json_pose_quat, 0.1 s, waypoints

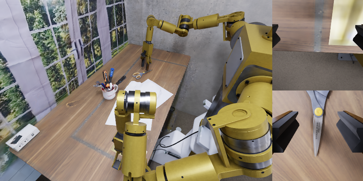R 581 -278 63, 6 9 -99, 85 -52 0, 52. L 354 497 110, 2 2 -100, 1 -100 -2, 91. Camera 193 720 781, 31 -66 -68, -91 -42 -1
{"right": {"position": [0.581, -0.278, 0.063], "rotation": [0.026, -0.871, -0.488, -0.047], "gripper": 0.052}, "left": {"position": [0.354, 0.497, 0.110], "rotation": [0.011, -1.000, -0.006, -0.008], "gripper": 0.091}}

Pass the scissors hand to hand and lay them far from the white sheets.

{"right": {"position": [0.583, -0.277, 0.051], "rotation": [0.026, -0.869, -0.491, -0.043]}, "left": {"position": [0.353, 0.497, 0.110], "rotation": [0.012, -1.000, -0.005, -0.008]}}
